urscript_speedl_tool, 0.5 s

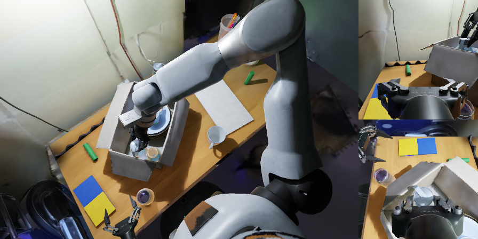R -178 751 198, -31 91 -26, -63 1 78, 46. L -248 813 -12, -48 27 84, 87 -2 50, 102. Camera 963, 0 92 39, 100 0 0

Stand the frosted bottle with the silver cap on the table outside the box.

speedl(in_tool([0.090, -0.001, -0.205, 0.00, 0.00, 0.00]), a=5) # right
rq_move(255) # right
speedl(in_tool([0.000, 0.000, 0.000, 0.00, 0.00, 0.00]), a=5) # left
rq_move(0) # left
